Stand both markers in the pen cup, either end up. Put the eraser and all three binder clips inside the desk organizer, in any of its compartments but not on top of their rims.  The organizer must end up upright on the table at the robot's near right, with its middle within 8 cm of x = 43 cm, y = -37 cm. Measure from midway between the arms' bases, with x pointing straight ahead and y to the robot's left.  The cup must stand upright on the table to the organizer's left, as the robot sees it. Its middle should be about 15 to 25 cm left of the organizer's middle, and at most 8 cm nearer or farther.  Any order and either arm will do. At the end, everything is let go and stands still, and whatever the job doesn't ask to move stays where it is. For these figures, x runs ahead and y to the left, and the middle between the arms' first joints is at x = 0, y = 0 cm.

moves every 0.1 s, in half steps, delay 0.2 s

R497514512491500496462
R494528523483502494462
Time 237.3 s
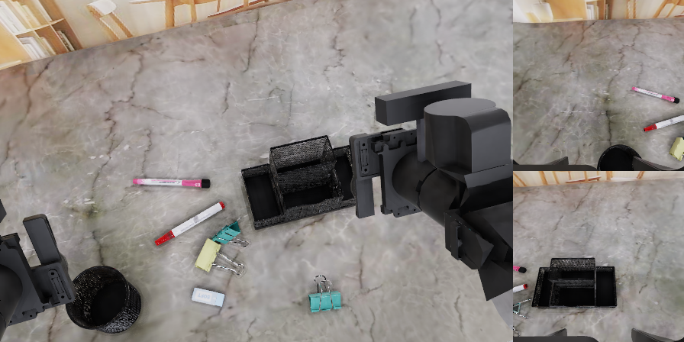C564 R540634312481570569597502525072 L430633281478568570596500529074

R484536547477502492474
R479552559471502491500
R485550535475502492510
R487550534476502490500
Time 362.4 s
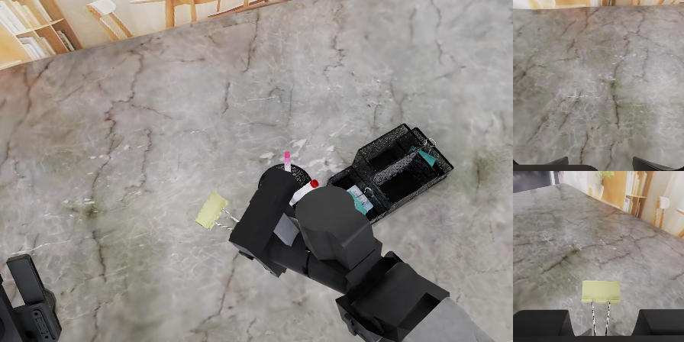C564 R495642300427546550552490585016 L427637271480570569596499528074

R607426509485530469490
R617434510482530466490
R623438511480528466490
R633450514475528462490
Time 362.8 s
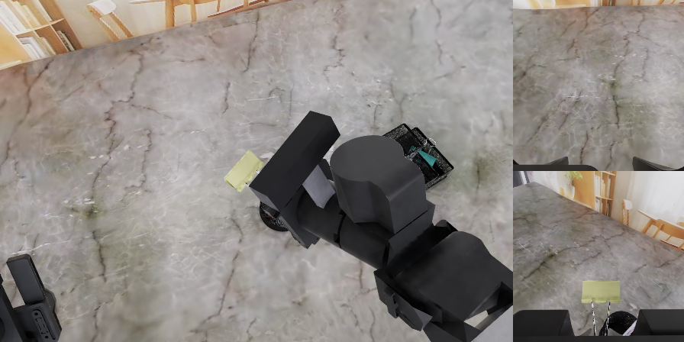C564 R507622305440552561564486575016 L427637271480570569596499528074

R638460509471528460490
R629482502467524460490
R619500494464522462490
R601514485465516466490
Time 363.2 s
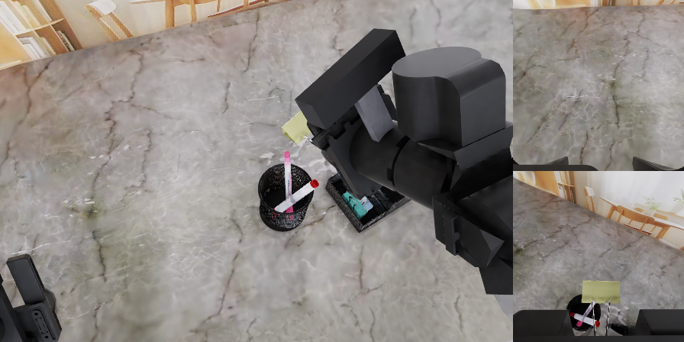C564 R525610314460564566575482564016 L427637271480570569596499528074

R599524486463514468490
R600526489463516468490
R582520488470512474490
R578532487468512473490
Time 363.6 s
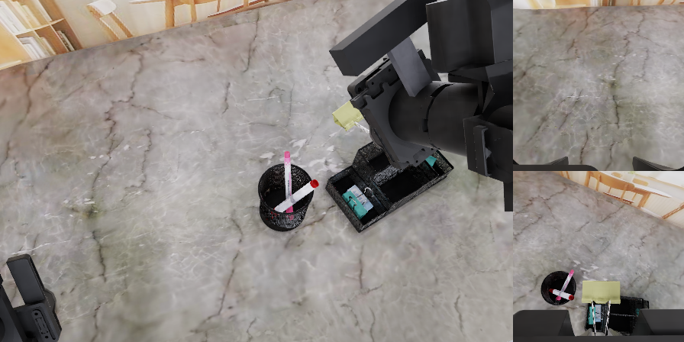C564 R538611317477578559579480558016 L427637271480570569596499528074

R578540487464510472490
R567532488471508476490
R567544490469510476490
R563552487467510477490
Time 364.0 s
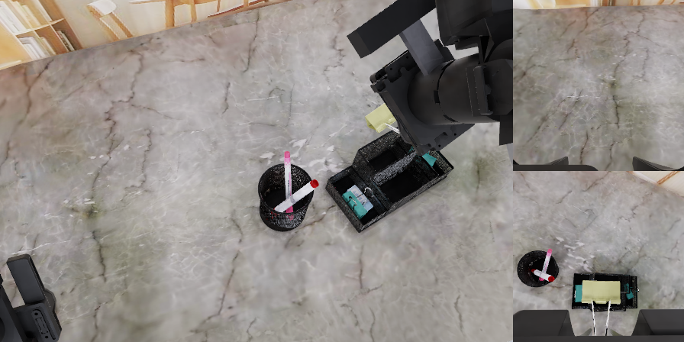C564 R548617320491587548581479554016 L427637271480570569596499528074

R554544491472508480490
R552556491470508480490
R547562485468508481490
R541560484469508484490
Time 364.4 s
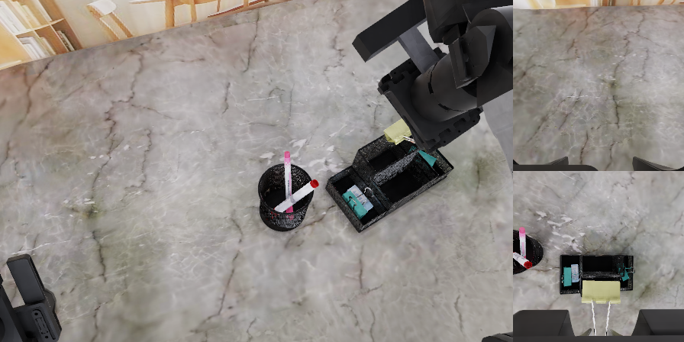C564 R555626321502594534582479553016 L427637271480570569596499528074

R538568487471508484490
R536568489474508487490
R531562492478508488490
R527552499486508490490
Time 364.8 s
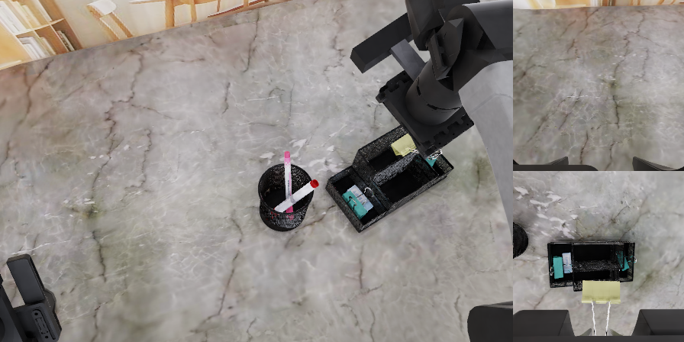C564 R559635322510597522583480553016 L427637271480570569596499528074

R522536504491506494490
R515532504495506495490
R513528505497506497490
R512528503497506497490
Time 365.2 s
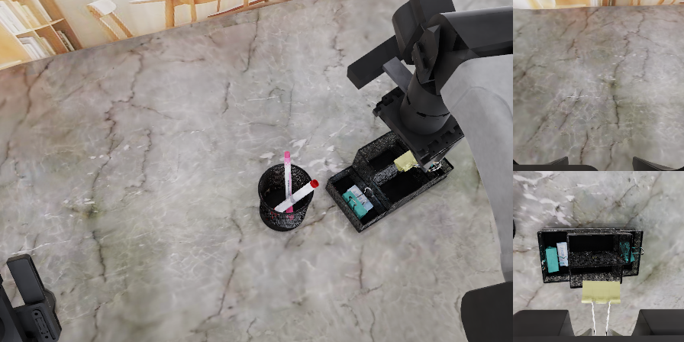C564 R561642321515598514582480553016 L427637271480570569596499528074

R512530503497504497490
R510528501
R508526502
R505526503498504500490
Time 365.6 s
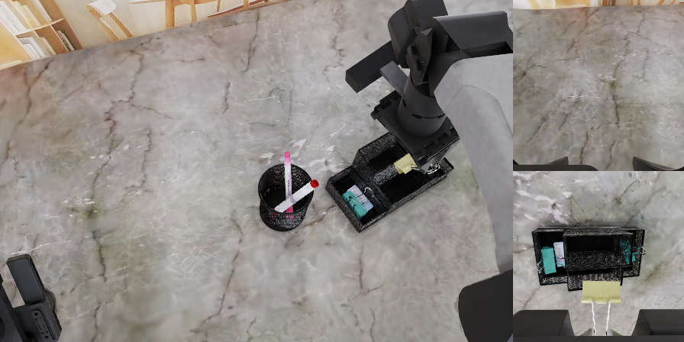C564 R561645322516598512582480553016 L427637271480570569596499528074

R505522503
R505518503
R506514501
R506512500
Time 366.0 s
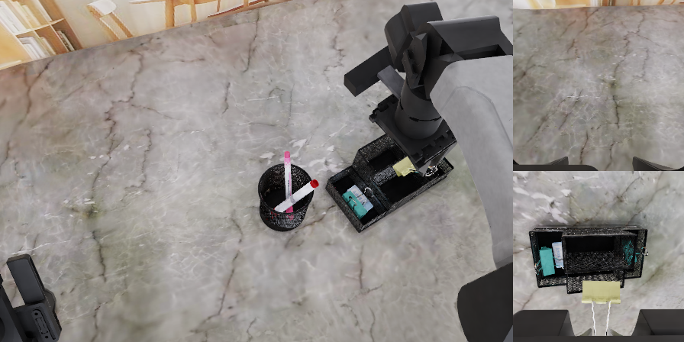C564 R562647322517598511582480553016 L427637271480570569596499528074

R506510500
R506510500
R506510500
R506510500
R506510500
R506510500
R506510500
R506508500
R506504500
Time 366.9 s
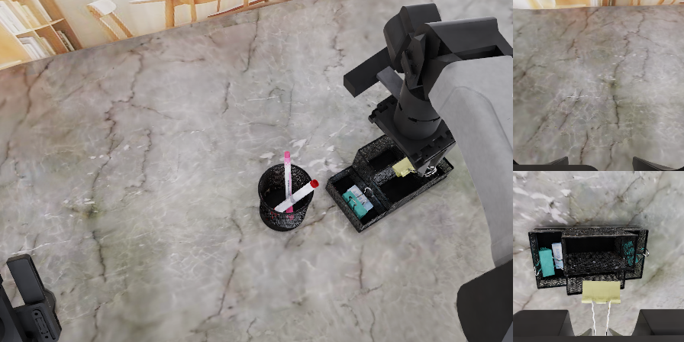C564 R562647322517598511582480553016 L427637271480570569596499528074

R504502501
hold
hold
hold
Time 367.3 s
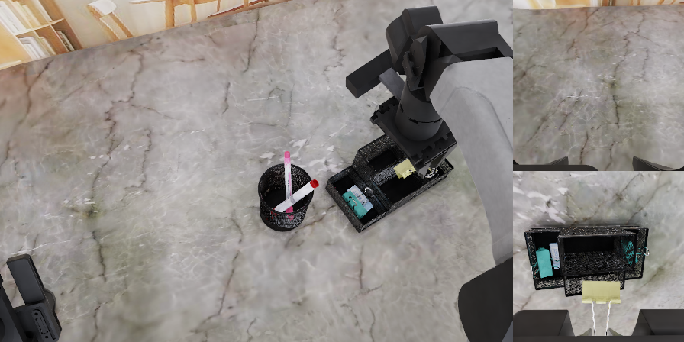C564 R562648322517598511583480552016 L427637271480570569596499528074

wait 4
R503502497504498499490
R507508496508498500490
R511520497508496500490
R511518505514496502490
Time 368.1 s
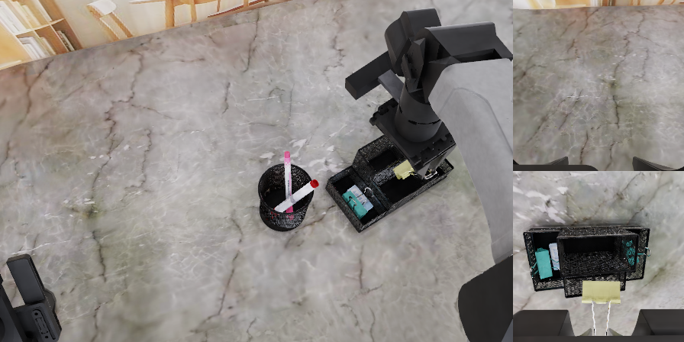C564 R563652321517598508583481552016 L427637271480570569596499528074

R509516515516496500490
R504516517516494500490
R501504519516494500490
R499500518514494502490
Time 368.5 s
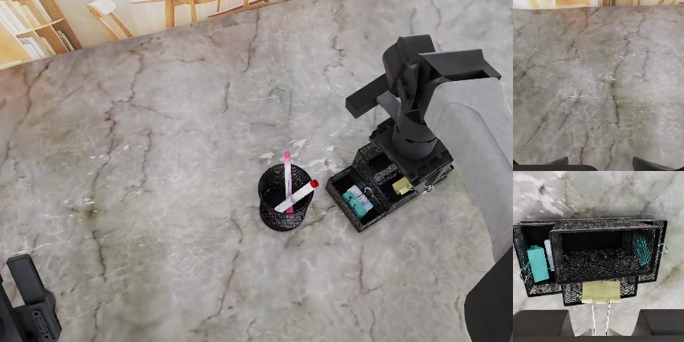C564 R564660320518598508584481551016 L427637271480570569596499528074

R499494518514494502490
R501494513510494501490
R502496509508494500490
R502494509508494500490
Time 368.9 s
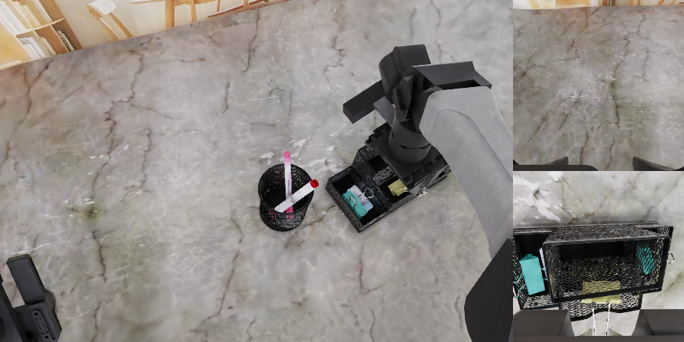C564 R564664321517598510584480551016 L427637271480570569596499528074

R500490506506494500490
R501486504506494500490
R500488502502494500490
R498494501502496500490
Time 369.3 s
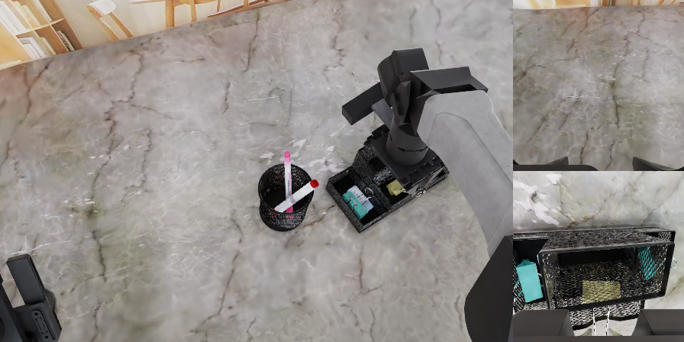C564 R564665322517598511584479551016 L427637271480570569596499528074

R496498501500498500490
R496498501
R496498501
R496498501
R496498501
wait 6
R500498502500498500514
R500498502500498500512
R498470500500498500512
R497444497
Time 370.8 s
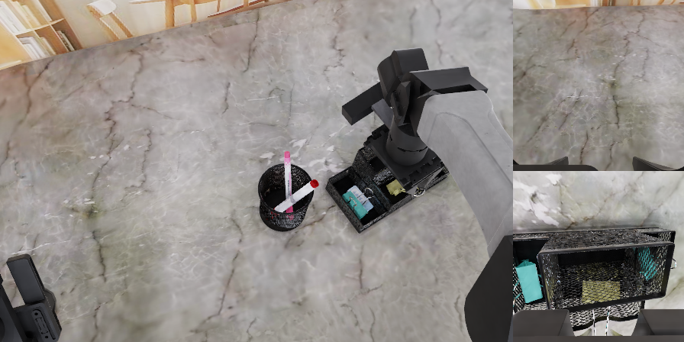C564 R564665322517598511584479551030 L427637271480570569596499528074

R496416491504498501500
R495400480504498501500
R496414451498498501540
R498422435496498501540
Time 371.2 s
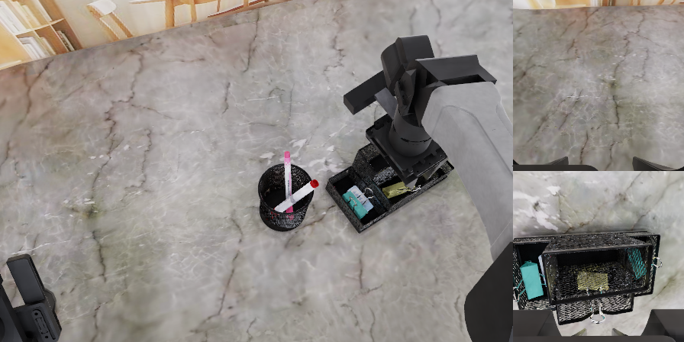C564 R563658324517598514584478550028 L427637271480570569596499528074

R500434430494498500534
R500446436494498500512
R499466446492500500500
R498470442492500500500
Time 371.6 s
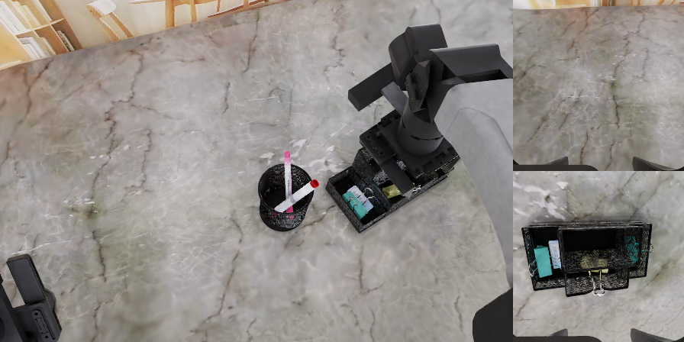C564 R563649318517598514583478551072 L427637271480570569596499528074

R499466434494500500500
R499466438
R501468449498504500500
R501478465
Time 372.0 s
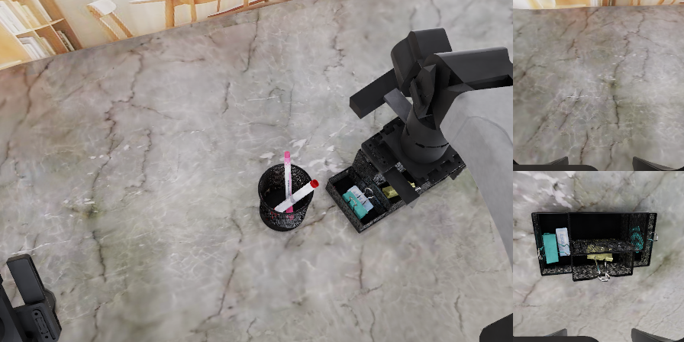C564 R563647312517598512583479552072 L427637271480570569596499528074

R499488471
R501490473
R501490473
R501490473
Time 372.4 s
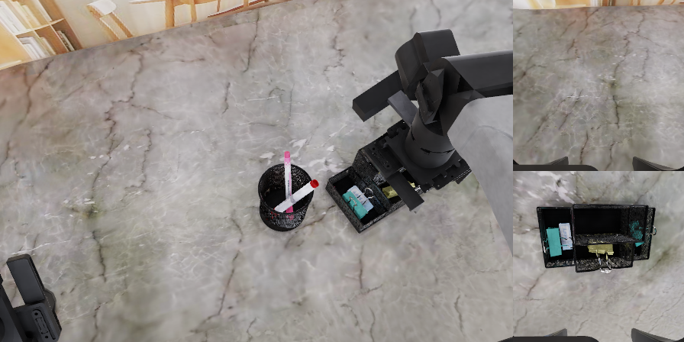C564 R563645311517598513583479552072 L427637271480570569596499528074

R501490473
R501490473
R501490473
R501490473
R501490473
R502490478
R502490486
R502494492
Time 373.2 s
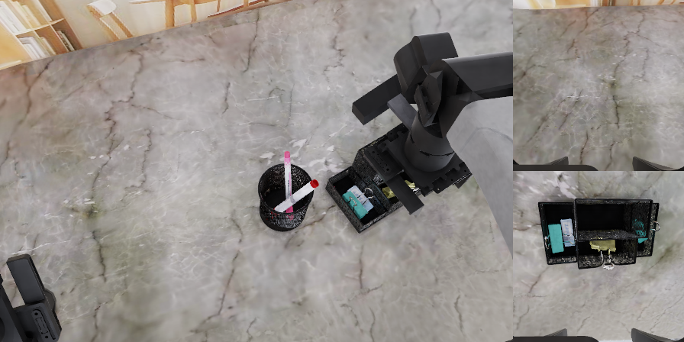C564 R563645309517598511583479551072 L427637271480570569596499528074

hold
hold
hold
hold
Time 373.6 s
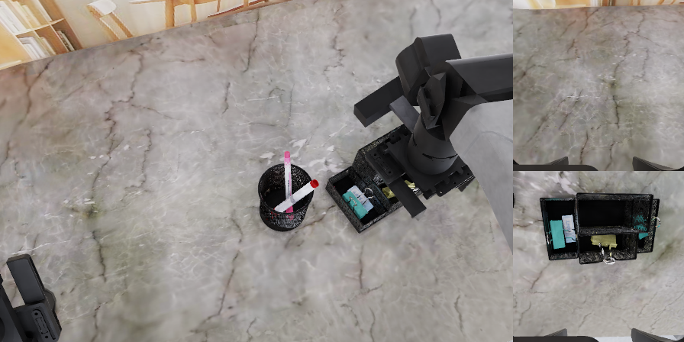C564 R563644308517598511583479551072 L427637271480570569596499528074

hold
hold
hold
hold
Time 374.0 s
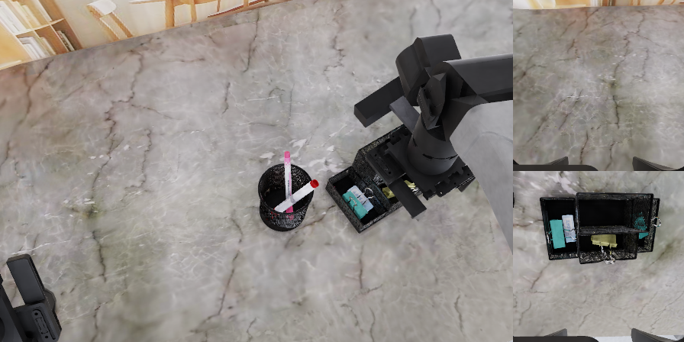C564 R563644308517598511584479551072 L427637271480570569596499528074

hold
hold
hold
hold
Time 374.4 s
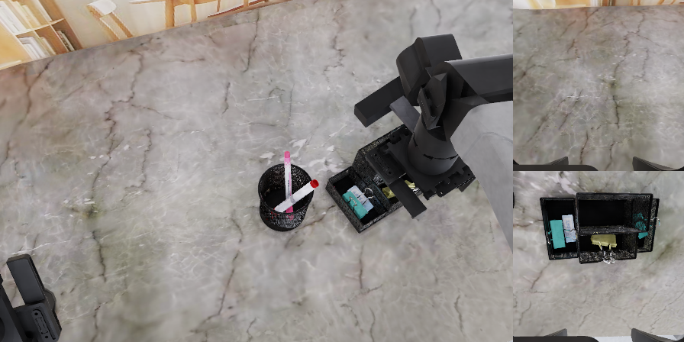C564 R563644308517598511584479551072 L427637271480570569596499528074

hold
hold
hold
hold
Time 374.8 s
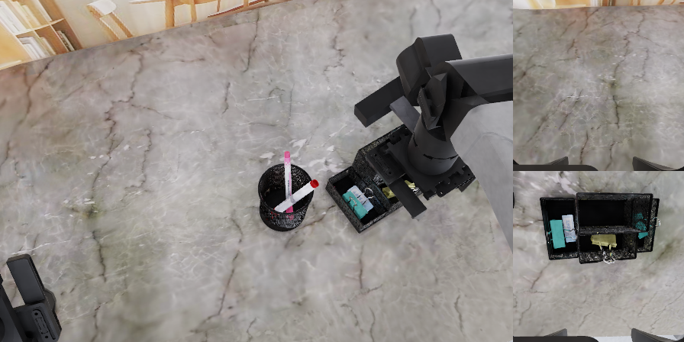C564 R563644308517598511584479551072 L427637271480570569596499528074

done
